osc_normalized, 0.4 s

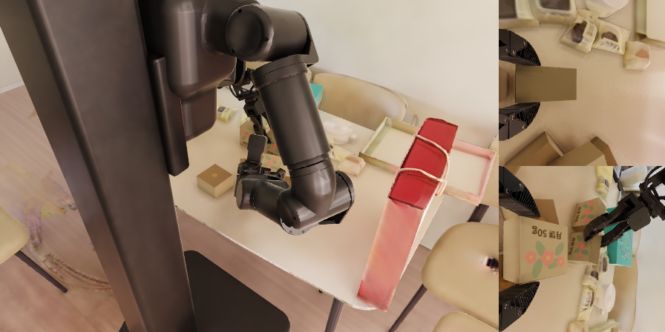R 265 -49 88, 81 30 -50, 35 -94 0, 93. L 442 49 70, 4 -49 -87, -100 -7 -1, 53. Camera -519 -587 905, 61 47 -65, 61 -79 0

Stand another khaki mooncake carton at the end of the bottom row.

[-0.005, 0.005, -0.005, 0.004, 0.002, 0.000, -0.59, 0.000, -0.008, -0.001, 0.001, -0.003, -0.004, -0.23]
